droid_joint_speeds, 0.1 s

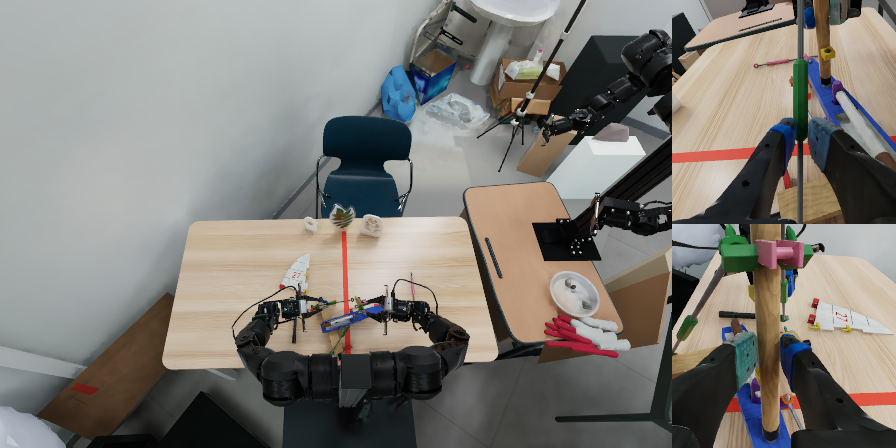R joints 30 41 -73 54 5 34 67, 246 -62 148, 13 99 -6, 99 -13 8, 13. L joints -32 -33 68 39 10 -28 -74, 269 59 122, 13 -99 -10, -96 -10 -26, 9. Camera -97 46 1329, 49 -3 -87, -4 -100 1

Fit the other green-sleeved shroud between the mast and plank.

[0.00, 0.00, 0.00, 0.00, 0.00, 0.00, 0.00, 1.00, -0.04, 0.04, 0.03, -0.04, 0.01, -0.05, 0.06, 1.00]
